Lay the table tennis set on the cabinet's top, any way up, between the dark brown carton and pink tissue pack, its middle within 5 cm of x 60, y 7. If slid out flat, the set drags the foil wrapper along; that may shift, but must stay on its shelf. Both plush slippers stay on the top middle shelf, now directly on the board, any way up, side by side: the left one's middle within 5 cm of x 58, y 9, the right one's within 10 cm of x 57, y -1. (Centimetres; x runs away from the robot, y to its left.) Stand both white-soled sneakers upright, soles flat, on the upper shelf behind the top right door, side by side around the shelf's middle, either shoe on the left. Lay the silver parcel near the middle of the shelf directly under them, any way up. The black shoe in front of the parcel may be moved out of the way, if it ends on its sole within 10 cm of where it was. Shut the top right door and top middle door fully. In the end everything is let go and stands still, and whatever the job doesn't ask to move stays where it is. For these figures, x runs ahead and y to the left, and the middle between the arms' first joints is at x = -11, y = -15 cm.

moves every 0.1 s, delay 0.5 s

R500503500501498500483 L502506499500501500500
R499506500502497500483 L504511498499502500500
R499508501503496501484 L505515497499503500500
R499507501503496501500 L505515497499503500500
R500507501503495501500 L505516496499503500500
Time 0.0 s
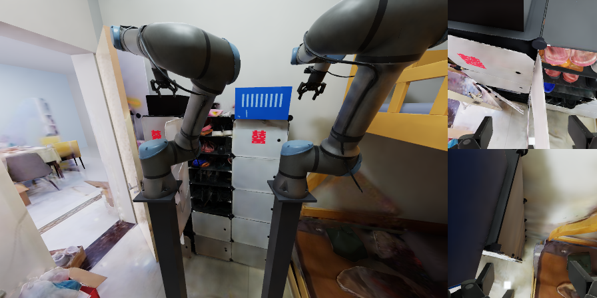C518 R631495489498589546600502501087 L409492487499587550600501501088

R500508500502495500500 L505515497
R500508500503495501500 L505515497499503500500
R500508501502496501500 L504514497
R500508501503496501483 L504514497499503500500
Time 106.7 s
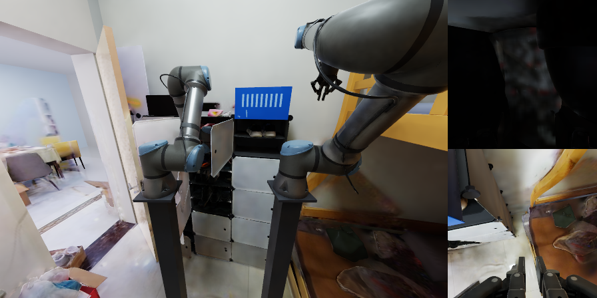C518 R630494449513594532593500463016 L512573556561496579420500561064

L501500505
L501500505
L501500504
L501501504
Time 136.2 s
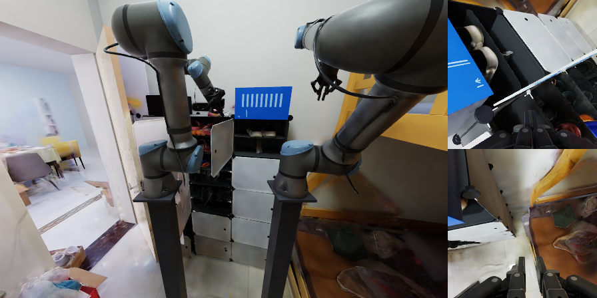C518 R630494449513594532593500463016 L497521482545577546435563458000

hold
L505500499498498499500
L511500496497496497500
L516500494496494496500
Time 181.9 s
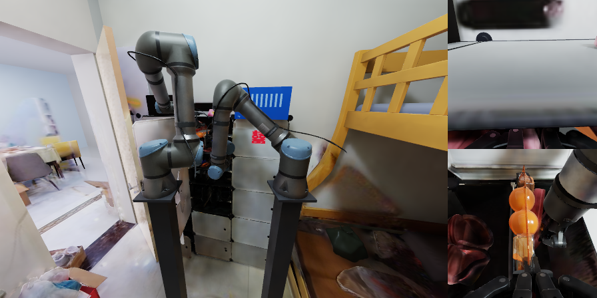C518 R468555510450492586504400493003 L449542554520518596598500480016

R501501495
R501501495 L499499501
R501501496
R501501497
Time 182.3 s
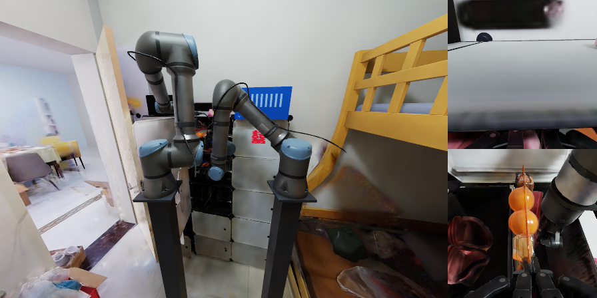C518 R468555508450492586504400493003 L449542554520518596598500480016

R501501497
R500501497
R500501497
R500501497
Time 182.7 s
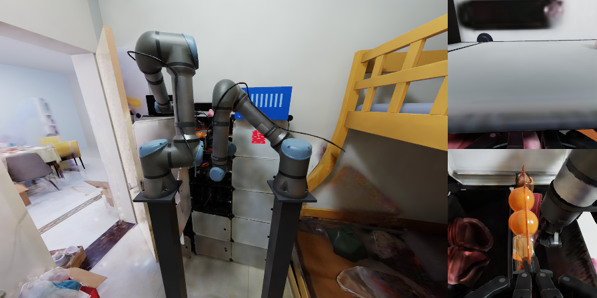C518 R468555506449491585504400493003 L448542554520518596598500480016

R501501498500499500497
R501501499 L498501500
L497500500
L497500500
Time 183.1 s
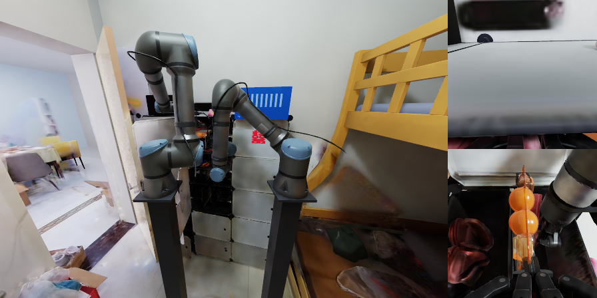C518 R469555505449491585504400493003 L448542554520517596598500480016

L498500500
L498500501
L498500501
hold
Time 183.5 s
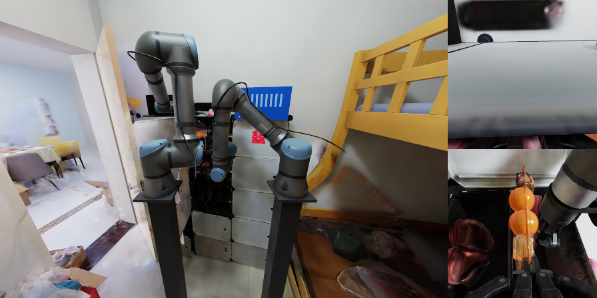C518 R469555504448491585505400492003 L448542554520517596598500480016

hold
hold
hold
R500500494
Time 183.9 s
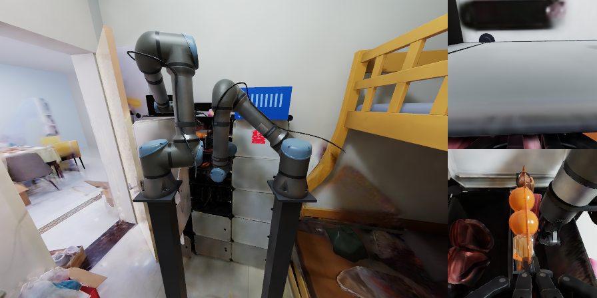C518 R469555504448491585504400493003 L447542554520518596598500480016

R501500488500498500497
R500499482
R500499482499497500497
R500498482
R501498483499497500497
R500497483
R500497483500497500497
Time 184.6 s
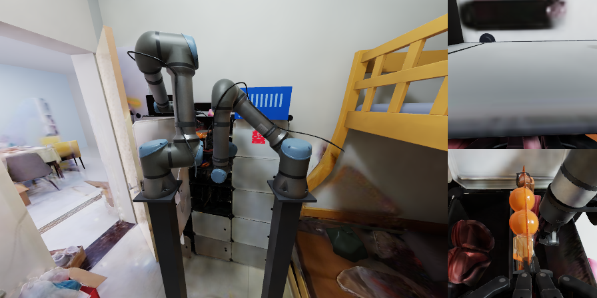C518 R469555502447491584505400493003 L447542554520518596598500480016

R500497483
R501497483499497501497
R501497483
R501497483499497500497
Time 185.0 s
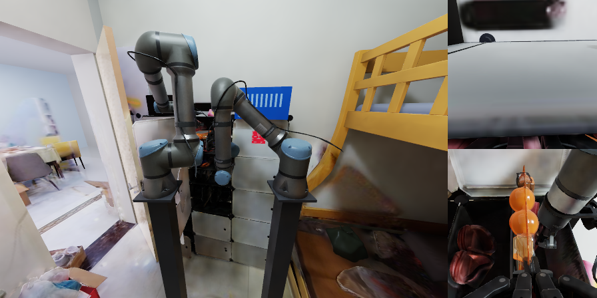C518 R469555496445493583504400494003 L447542554520518596598500480016

R501497483499498500497
R501497483499497500497
R501496483499497501497
R501496483499497500497
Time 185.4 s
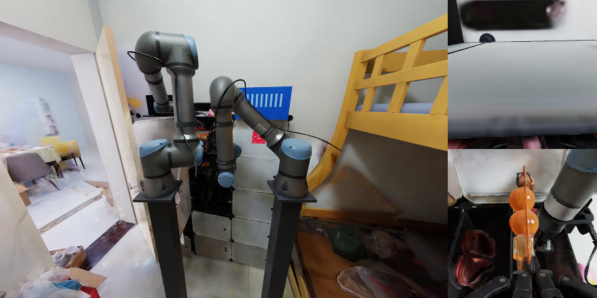C518 R470555490442493581505400495003 L447542554520518596598500480016

R501495483498497500497
R501496483498497500497
R501496484498497501497
R501496484499497501497
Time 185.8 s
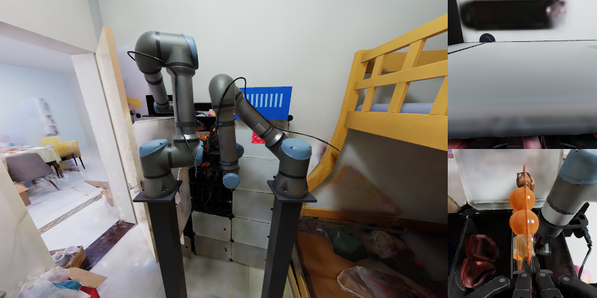C518 R470554484440494580505400496003 L447542554520518596598500480016

R501496486498498500497
R501497488
R500498490499499500497
R500498490499498500497
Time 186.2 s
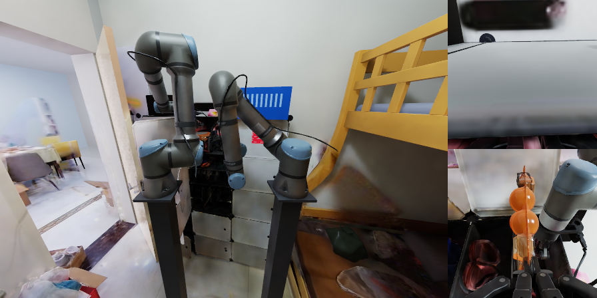C518 R471553478437496577505400498003 L447542554520518596598500480016

R499499490
R500499491
R499499492
R500499493499499500497
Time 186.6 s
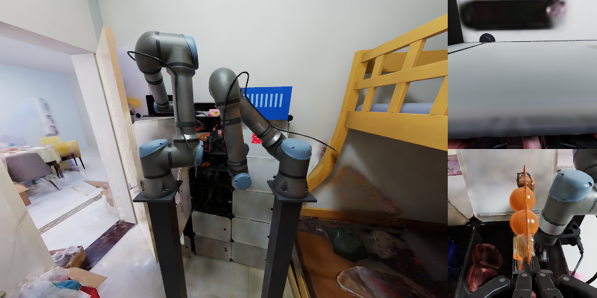C518 R471552473435497576505400500003 L447542554520518596598500480016

R500499493
R500499493
R499499494
R500499495499499501497
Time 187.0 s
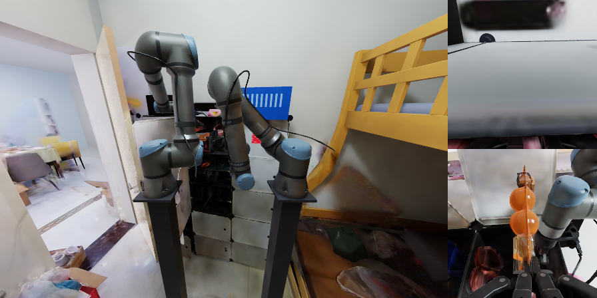C518 R471552470434498575505400501003 L447542554520518596598500480016

R500499496
R500499495
R499499496
R500499496
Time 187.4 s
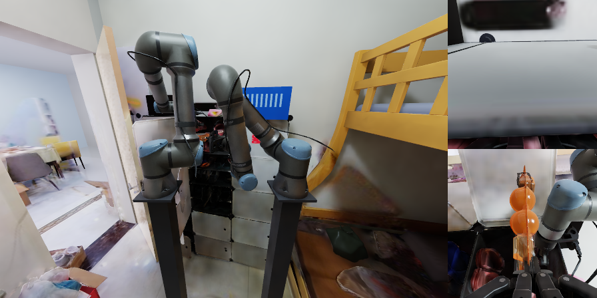C518 R471552467433499574504400502003 L447542554520518596598500480016

R500499497
R500499497
R500499497500499500497
R500499497
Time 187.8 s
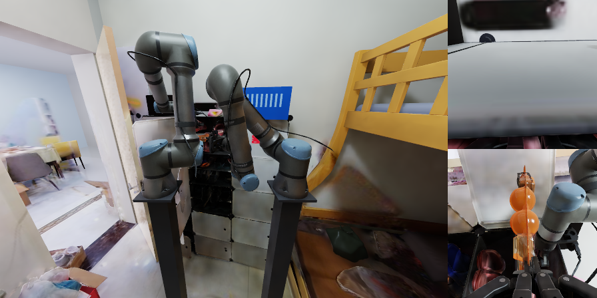C518 R471552466432499574505400503003 L447542554520518596598500480016

R500499496
R499500497
R500500497
R500500497499500500497
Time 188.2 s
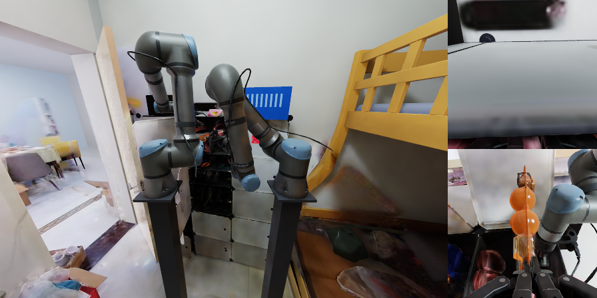C518 R471551465432499574505400503003 L447542554520518596598500480016

R500499496
R499499498
R499499499
hold
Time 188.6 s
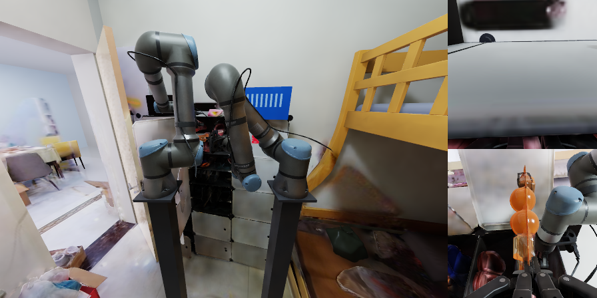C518 R471551464432499573505400503003 L447542554520518596598500480016

hold
hold
L500502501501499499500
L500504501502498499500
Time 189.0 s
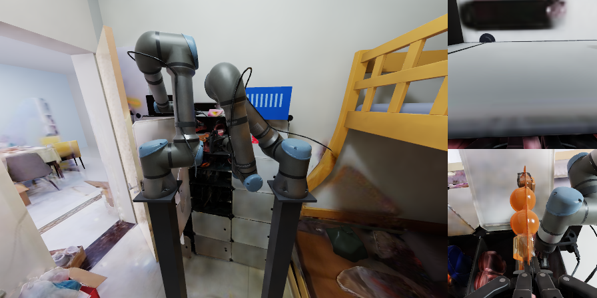C518 R471551463432500573505400504003 L447542554520518596598500480016

L500506502502497499500
L501506501502497500500
L501505502
L501505501501498500500
L500504502501498500500
L501503501
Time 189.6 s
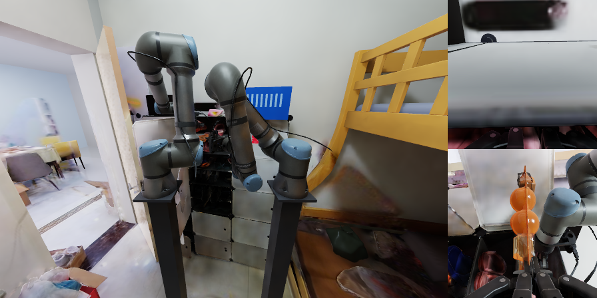C518 R471551463432500573505400504003 L447543555518516597598500481016

L501502500
L501502501501499499506
L500502502502499499506
L501502502502499499506
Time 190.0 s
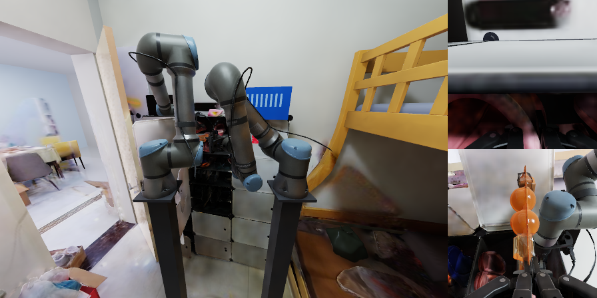C518 R471551463432500573505400504003 L447544556516514598599500484016

L501502501502499500500
L501502502
L501502502502499500500
L501501502502499499500
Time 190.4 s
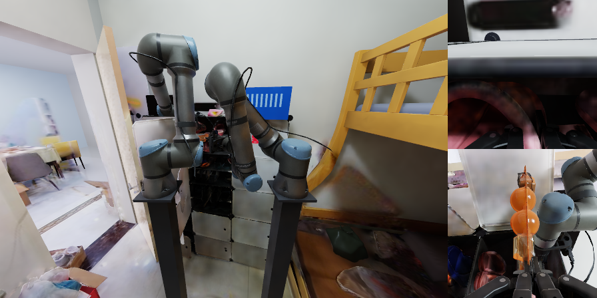C518 R471551463432500573505400504003 L447545556514513598599500486019

L501501502503499499500
L501502502
L501502502502499500500
hold
